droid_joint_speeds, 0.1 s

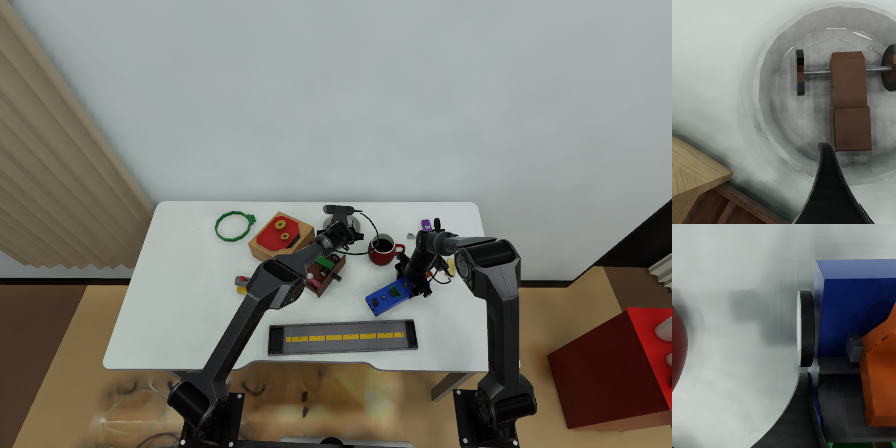R joints 12 130 -72 14 41 62, 349 -183 65, -8 15 -99, -88 -47 0, 60. L joints -32 156 -124 33 34 -51, 536 13 66, 56 -3 -83, -8 -100 -2, 38. Camera -110 18 1065, 57 1 -82, 0 -100 -1

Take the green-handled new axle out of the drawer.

[0.00, 0.00, 0.00, 0.00, 0.00, 0.00, 0.81, 0.07, -0.16, 0.16, -0.55, 0.12, 1.68, 0.54]
